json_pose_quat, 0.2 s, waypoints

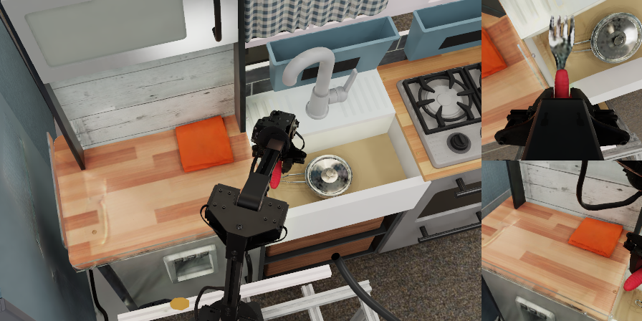R 282 -160 62, 0 1 -100, -39 -92 -1, 19. Camera -194 28 1100, 43 -11 -90, -24 -97 0
{"arm": {"position": [0.282, -0.160, 0.062], "rotation": [0.003, -0.980, 0.200, 0.002], "gripper": 0.019}}

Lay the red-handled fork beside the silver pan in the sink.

{"arm": {"position": [0.277, -0.200, 0.060], "rotation": [0.006, -0.977, 0.212, 0.005], "gripper": 0.000}}
